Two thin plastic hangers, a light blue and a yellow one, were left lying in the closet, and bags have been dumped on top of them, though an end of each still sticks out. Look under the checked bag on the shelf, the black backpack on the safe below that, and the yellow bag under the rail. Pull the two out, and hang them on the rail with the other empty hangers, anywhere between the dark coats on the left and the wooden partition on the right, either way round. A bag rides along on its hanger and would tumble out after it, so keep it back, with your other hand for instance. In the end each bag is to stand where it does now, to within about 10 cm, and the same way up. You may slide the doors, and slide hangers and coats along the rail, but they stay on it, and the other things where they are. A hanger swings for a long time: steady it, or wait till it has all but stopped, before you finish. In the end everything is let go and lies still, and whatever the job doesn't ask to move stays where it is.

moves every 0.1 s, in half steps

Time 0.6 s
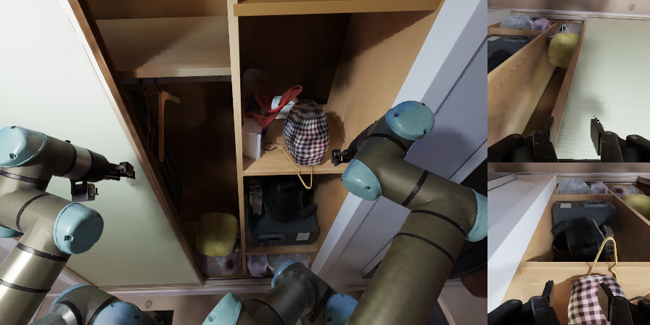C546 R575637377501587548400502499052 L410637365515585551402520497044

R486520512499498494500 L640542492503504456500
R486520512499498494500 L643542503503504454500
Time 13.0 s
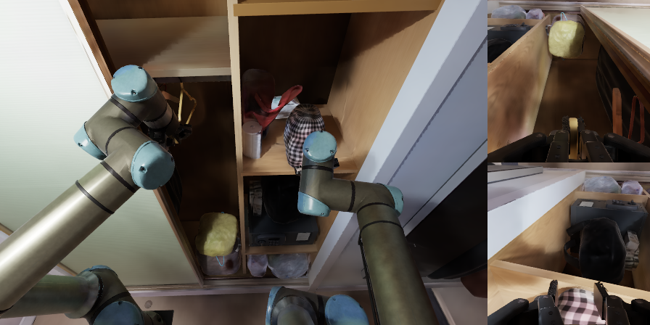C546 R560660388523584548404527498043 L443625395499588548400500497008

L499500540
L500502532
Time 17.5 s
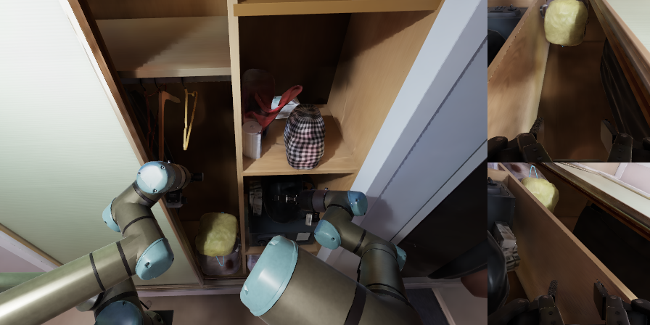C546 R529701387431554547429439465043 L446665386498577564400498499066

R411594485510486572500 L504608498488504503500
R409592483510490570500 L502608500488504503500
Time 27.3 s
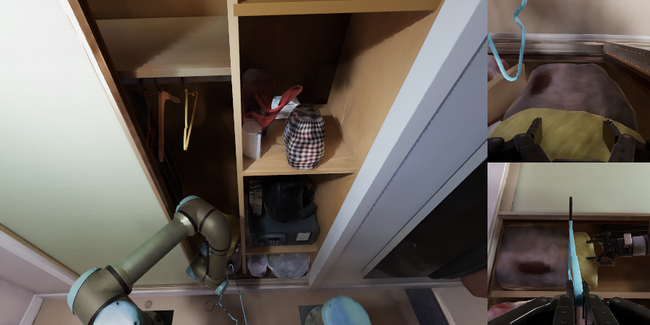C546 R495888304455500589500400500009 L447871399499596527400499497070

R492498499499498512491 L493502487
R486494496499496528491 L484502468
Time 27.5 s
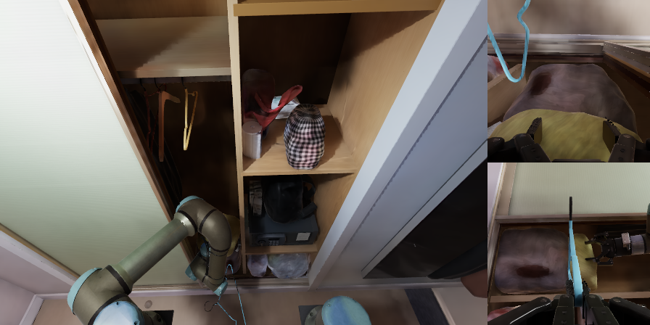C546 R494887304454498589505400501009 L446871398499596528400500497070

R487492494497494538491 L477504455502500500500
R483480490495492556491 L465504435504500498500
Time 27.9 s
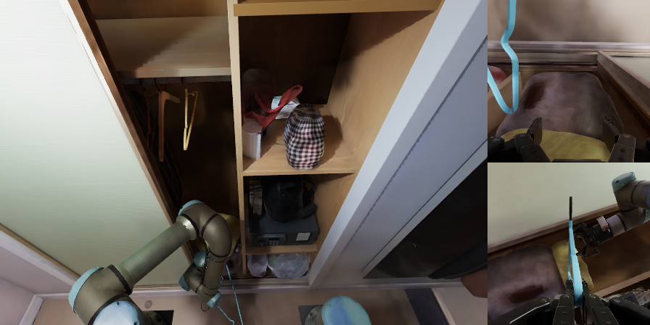C546 R490883302453484587540409505009 L440872387500595530400501497070

R491454489491496573491 L450516413504502497500
R496438500491498575491 L452528414505500495500
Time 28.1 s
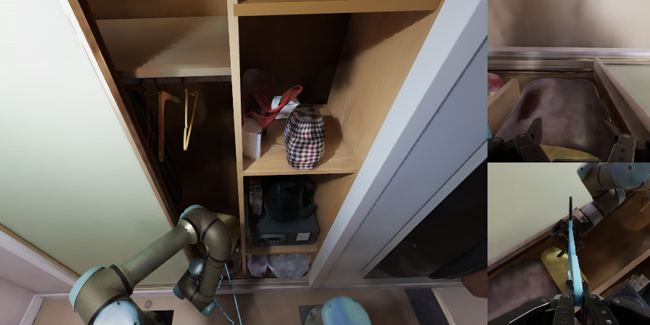C546 R489880301456478587556418508009 L437873381501595531400502498070

R499426510495498574491 L454536416503502494500
R494416534499498574491 L467556426499500494500
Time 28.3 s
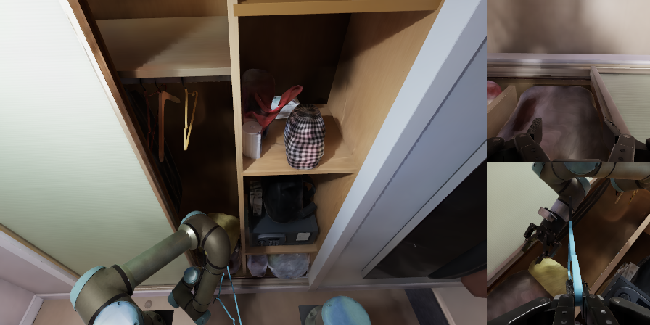C546 R489871303464468587578438510009 L431877371504595532400505498070

R488416553501498575491 L480570435497500492500
R492422588502498565491 L503598458493498491500
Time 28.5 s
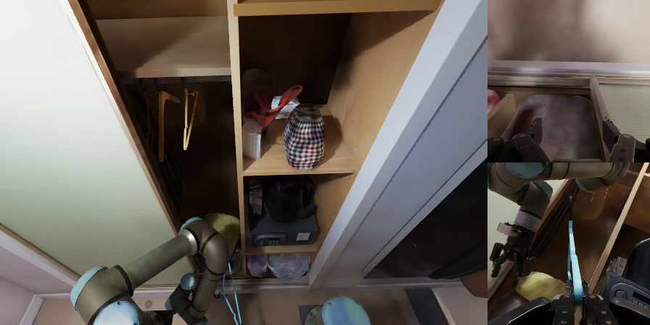C546 R488864308472459587590458510009 L430884366506595531400507498070

R497428608505498557491 L517616474493498489500
R498424619508496537491 L529634491495498487500
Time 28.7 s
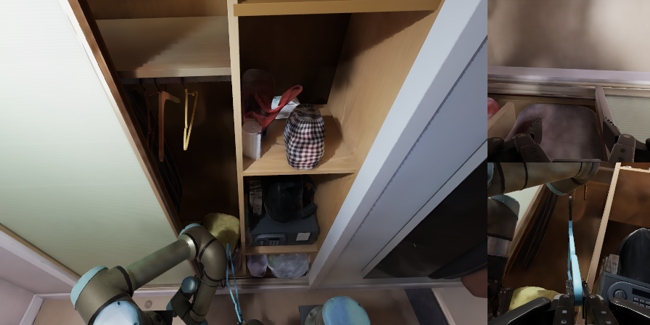C546 R488857319478454586596474510009 L432896364509595529401511497070

R490418614511492527491 L531640496498498486500
R487402605512490514491 L520634498500498484500
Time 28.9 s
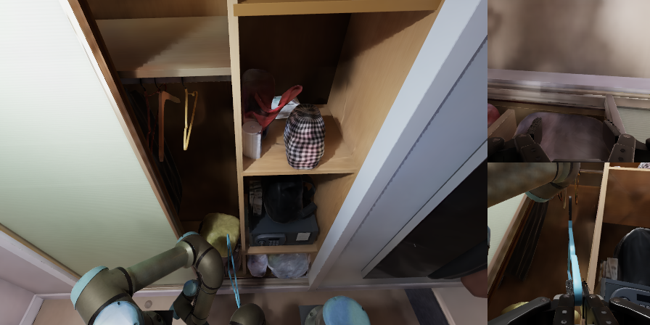C546 R487849329480449584597480512009 L435909364514595529401516496070

R488394599513490510491 L508624499500498482500
R493382590508492503491 L492594497498500482500
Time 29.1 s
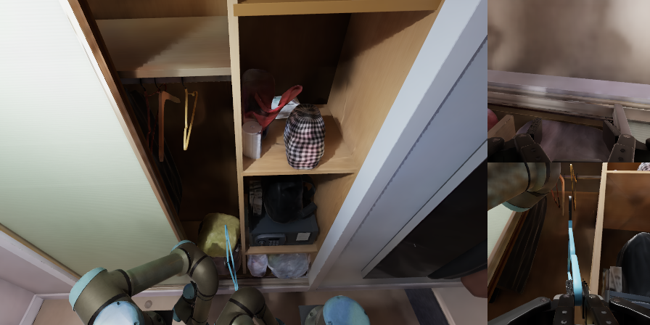C546 R486839338478445581597482514009 L436919364520594529402522496070

R496378584504492502491 L484572496498500484500
R495372576498496502491 L480544496497500488500
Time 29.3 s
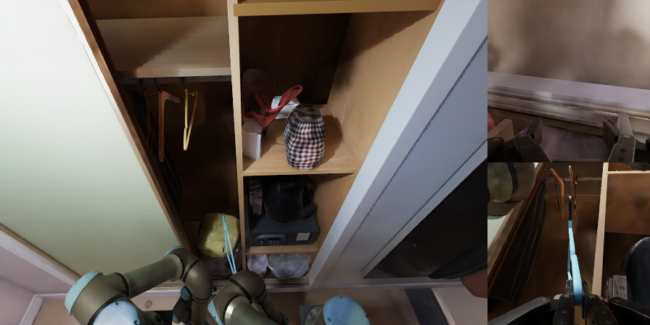C546 R486828345477445580597482516009 L435925364525593529404527496070

R490370571494498501491 L485532494497500490500
R484366565488500501491 L491518495497500494500
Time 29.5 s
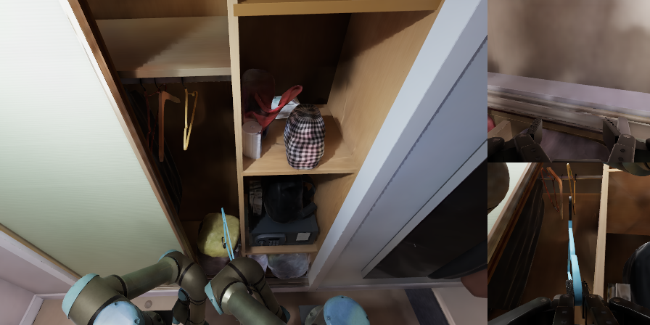C546 R485815352476447581597483517009 L433928364527592528405530496070

R483366560486500498491 L493514495497500496500
R479364554486500498491 L494510497
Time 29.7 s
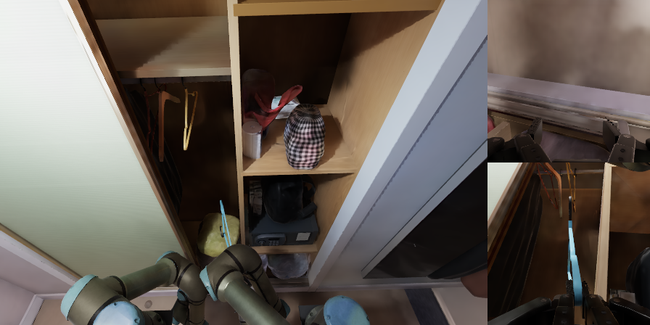C546 R483806356476450583597483518009 L433929363528592527405531495070

R477364554486502500491 L494508497498500498500
R476362550486502500491 L496504498
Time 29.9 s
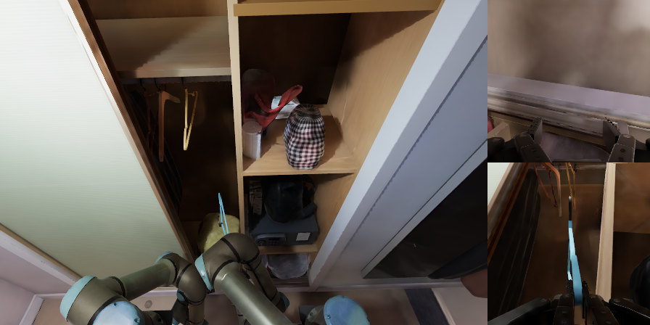C546 R481791362476455586597484518009 L432929363529592527405531495070

R478360548484504500491 L496504498
R479360544484504500491
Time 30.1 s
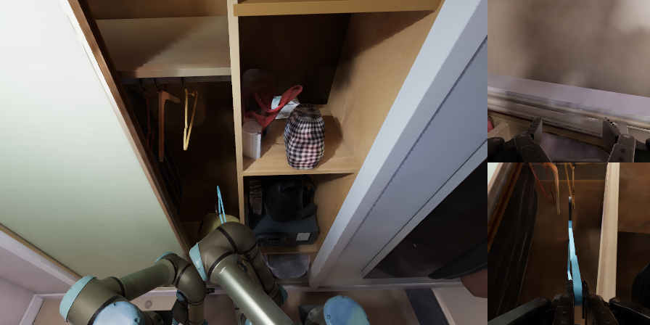C546 R479778366477460589597485518009 L432930363529592527405532495070

R481360544486504500491
R481360540486502500491 L500502498500500498500
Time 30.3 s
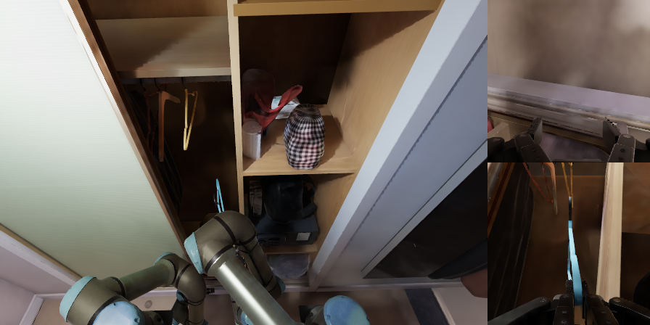C546 R477765370478464591597486518009 L432930363529592527405532495070

R481358538486502500491
R484356536488504503491 L498502500
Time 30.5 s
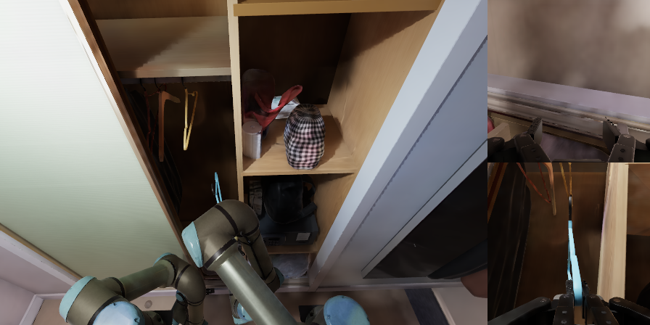C546 R475752374479468593598487518009 L432930363530592527406532495070

R484356534490504501491
R486356533490504501491
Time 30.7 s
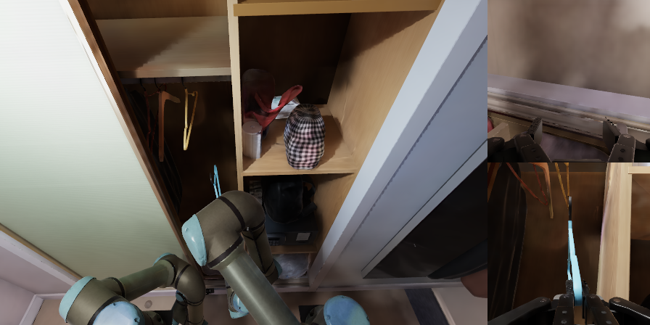C546 R474739377480471594598487517009 L432930363530592527405532495070

R488354531488502501491
R490354529490504503491
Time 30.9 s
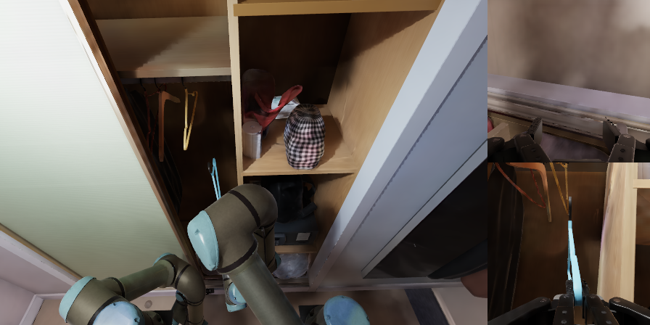C546 R473725380481475595598488516009 L432930363530592527405532495070

R491354527490502503491
R491354527492504503491 L500498500
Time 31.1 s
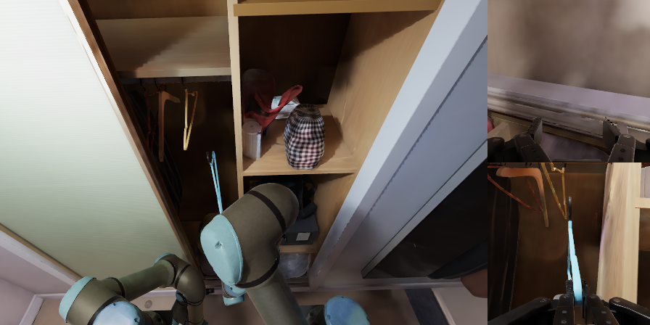C546 R472712382482478596598489516009 L432930363530591527406532495070

R491352525492502501491
R493352523492504501491
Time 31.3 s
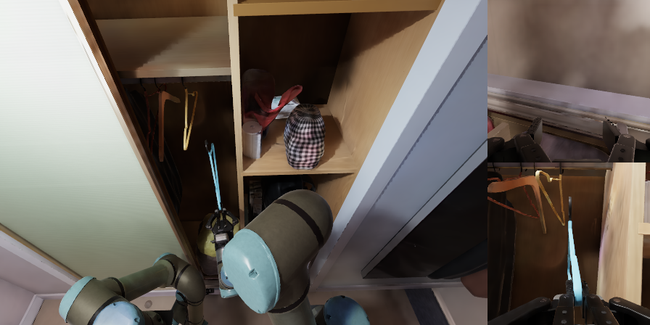C546 R471699385483481597598490515009 L432930363530592527406532495070

R494352519490502503491
R494352519490504503491
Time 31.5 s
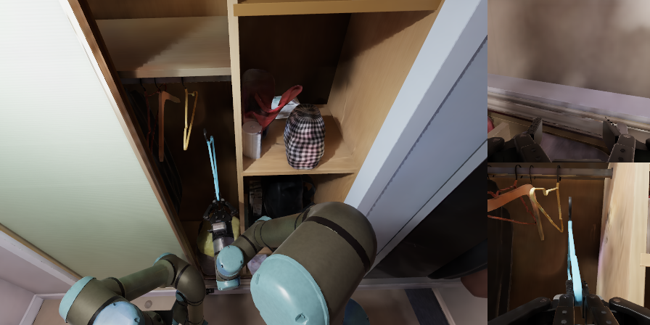C546 R470685386484484597599491515009 L432930363530591527406532495070

R490352515490504503491
R488352513488506503491 L500500500498500500500
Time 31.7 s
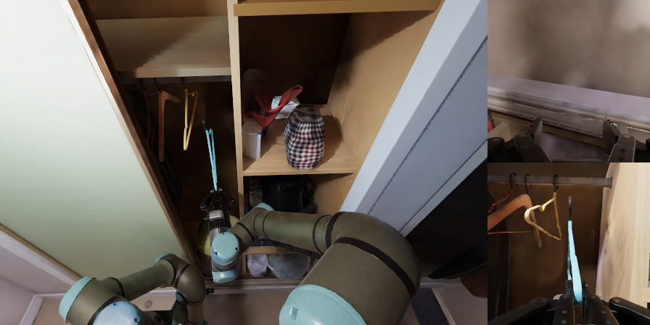C546 R469672388486488598599492514009 L432930363530591527406533495070

R489352509487506505491 L500500500
R487352505485508504491 L500500500
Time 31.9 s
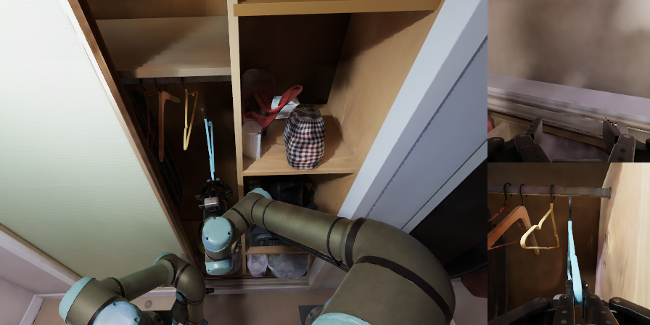C546 R468658389488492599599494512009 L432930363530592526406533495070

R488354501485510506491
R486362498485510506491
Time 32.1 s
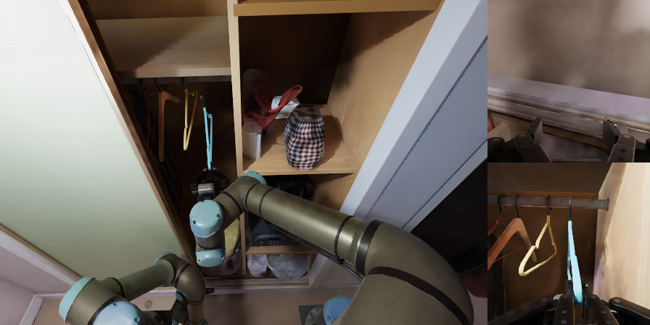C546 R467645389491497600600496509009 L432930363530592526406533495070

R488372499487510507491
R490396497489508505491
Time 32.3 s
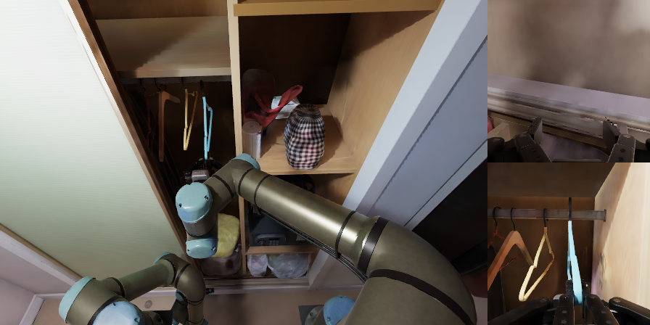C546 R466633389494501600600498506009 L432930363530592526406533495070

R492414497492508503491
R494448497494504501491
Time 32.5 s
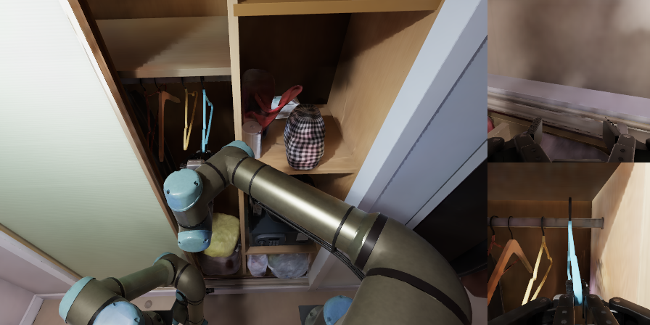C546 R465626388496503600600499504009 L432930363530592526406533495070

R496464498
R498488498
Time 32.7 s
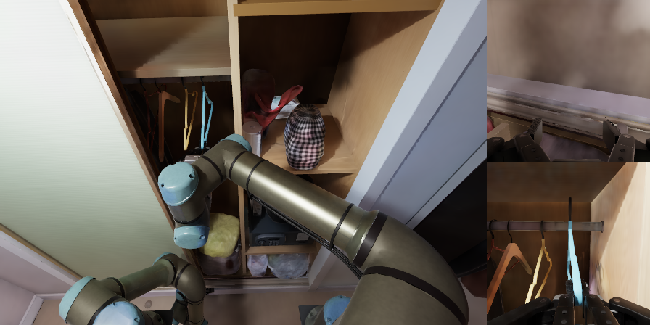C546 R465623388497504600600500503009 L432930363530592526406533495070

R498494500
hold
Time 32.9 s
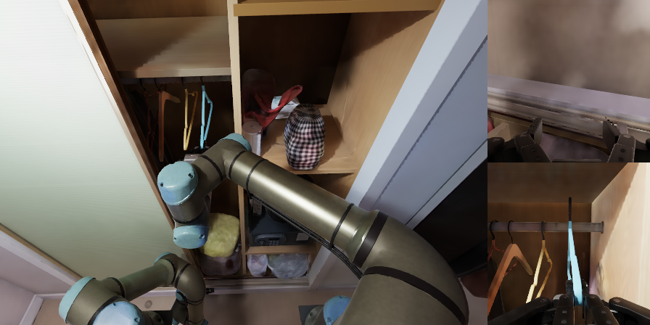C546 R465623388497504600600500503009 L432930363530592526406533495070

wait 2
R501500512
R499502524
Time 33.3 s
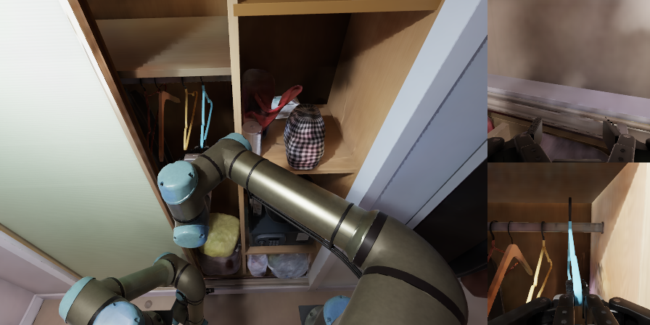C546 R465623389497504600600500503009 L432930363530592526406533495070

R500504534
R498506536
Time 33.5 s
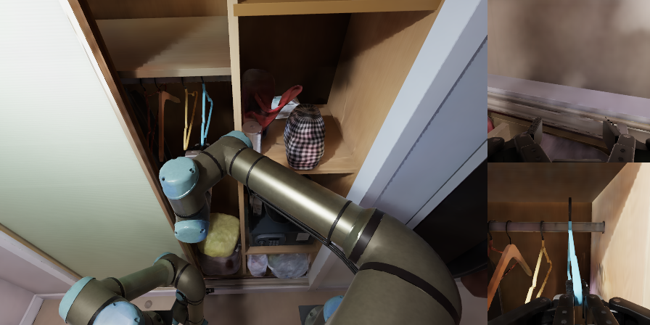C546 R465623392497504600600500503009 L432930363530592526406533495070

R499504540
R499504544
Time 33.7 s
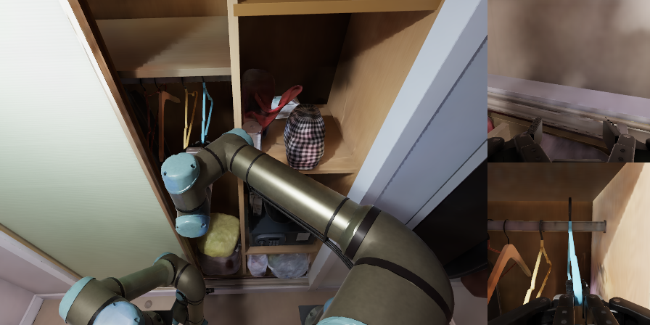C546 R465624396497504600600500503009 L432930363530592526406533495070

R499502544
R499502542
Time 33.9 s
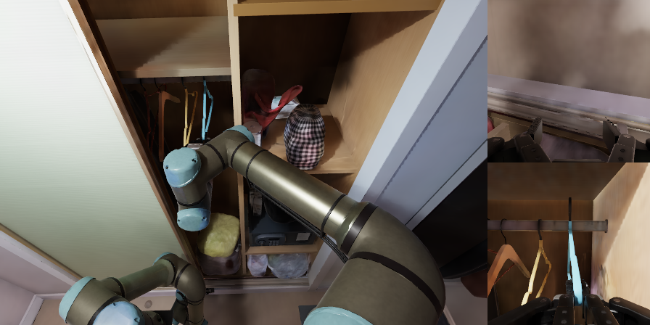C546 R465624400497504600600500503009 L432930363530592526406533495070

R498502534
R499504528
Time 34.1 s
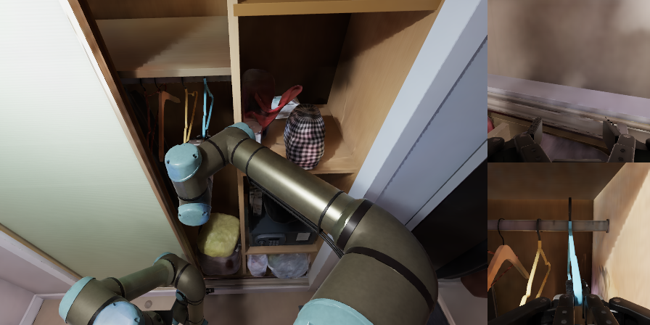C546 R465624403497504600600500503009 L432930363530592526406533495070

R500506520
R500508516
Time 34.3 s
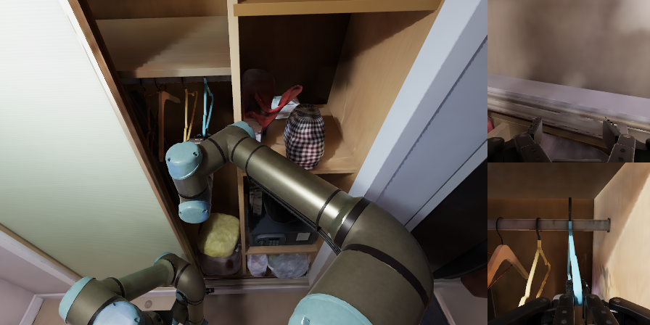C546 R465625405497504600600500503009 L432930363530592526406533495070

R501514510
R499518506
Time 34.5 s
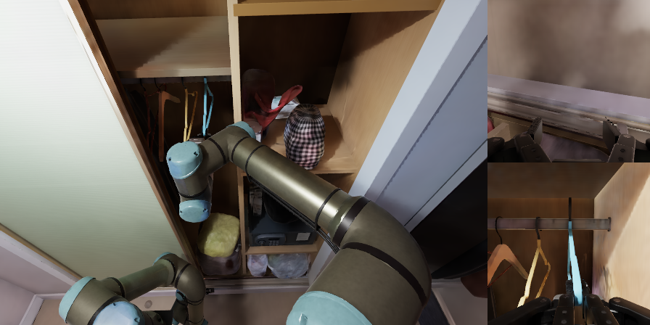C546 R464626406497504600600500503009 L432930363530592526406533495070

R500524504
R500526504
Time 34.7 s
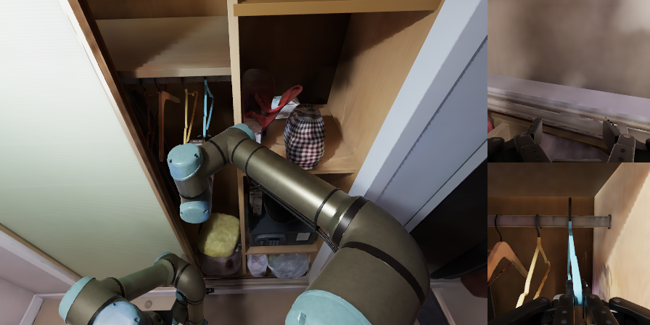C546 R464627406497504600600500503009 L432930363530592526406533495070

R501534506504502500491
R501536510508502501491
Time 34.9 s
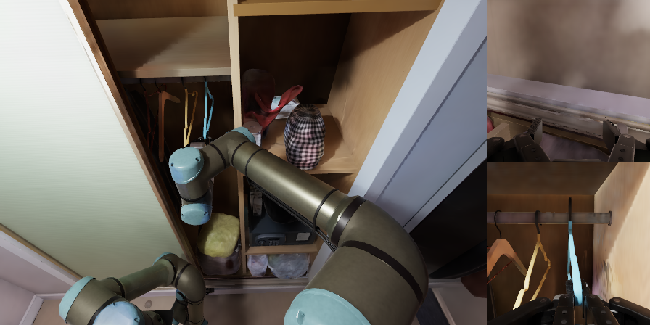C546 R464630406497503600600500503009 L432930363530592526406533495070

R500542514512502499491
R500544516512500499491
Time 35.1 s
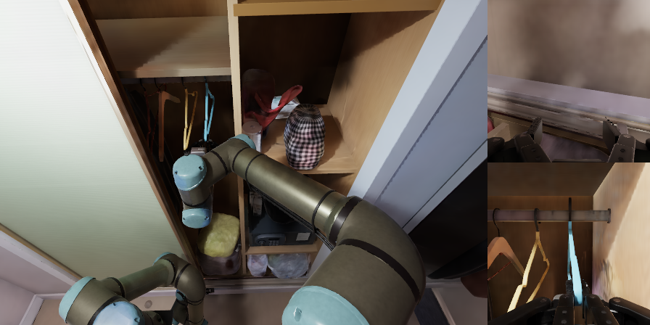C546 R464634408498499600600500502009 L432930363530592526406533495070

R501548522516500500491
R501550524516500500491
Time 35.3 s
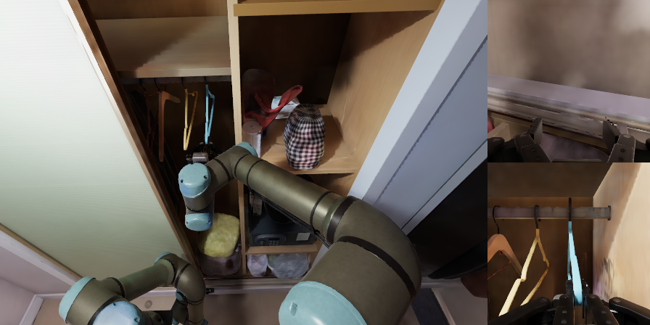C546 R464638410497493600600501503009 L432930363530592526406533495070

R501550526518500500491
R499548526518500500491
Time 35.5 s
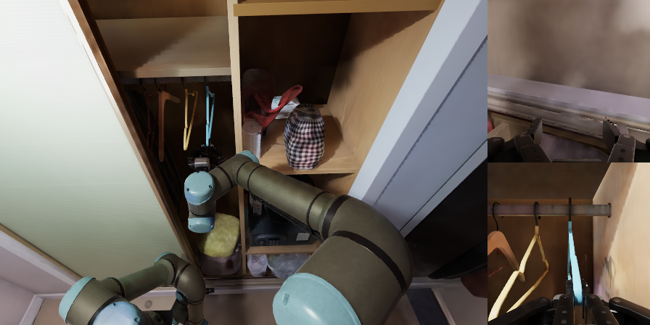C546 R464642412497487599600501503009 L432930363530592526406533495070

R501542526516500500491
R499538524514500498491
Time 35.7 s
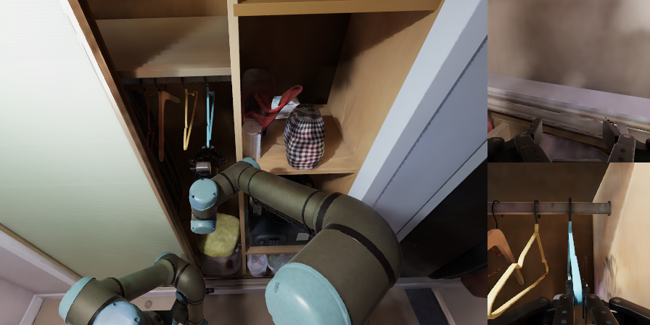C546 R464646415497482598600501503009 L432930363530592526406533495070

R500524514508500499491
R502512504
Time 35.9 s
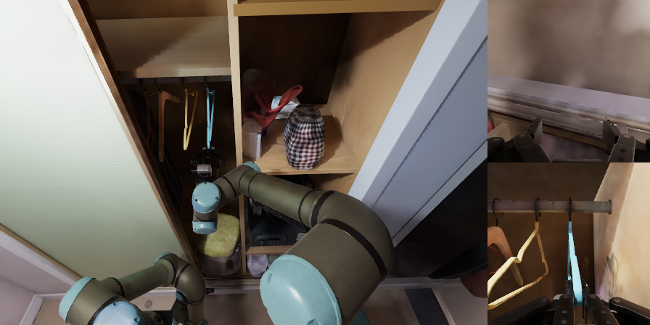C546 R464648416497479598600500503009 L432930363530592526406533495070

hold
hold
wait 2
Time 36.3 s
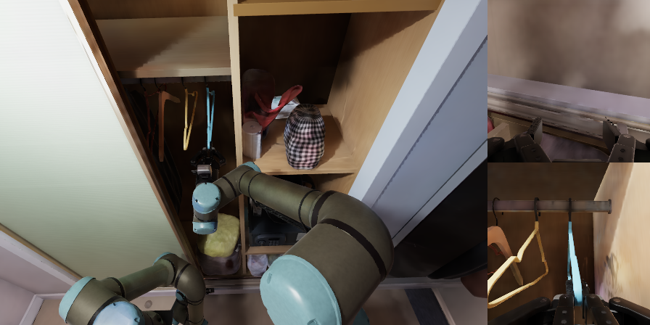C546 R464648416497479598600500503009 L432930363530592526406533495070

R500500500500500500535
R500500498500500500535
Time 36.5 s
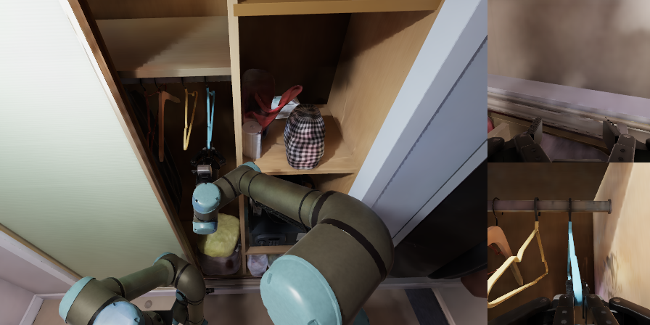C546 R464648416497479598600500503009 L432930363530592526406533495070

R500500498500500500535
R500500498500500500522
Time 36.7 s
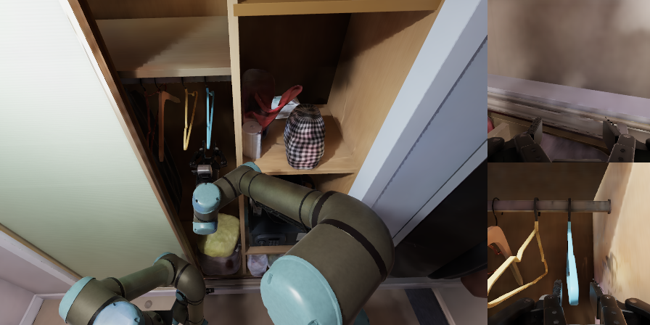C546 R464648416497479598600500503039 L432930363530592526406533495070

R499500490500500500509
R500500482
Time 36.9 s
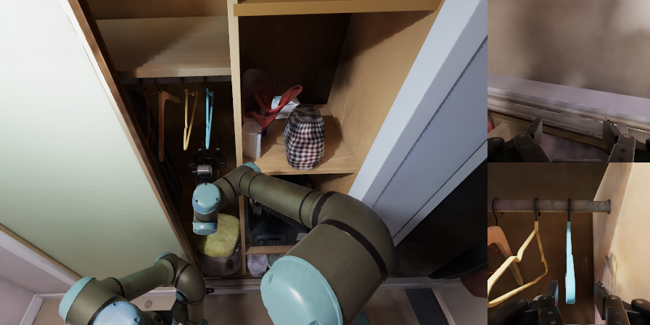C546 R464648415497479598600500503043 L432930363530592526406533495070

R499500454
R502500434
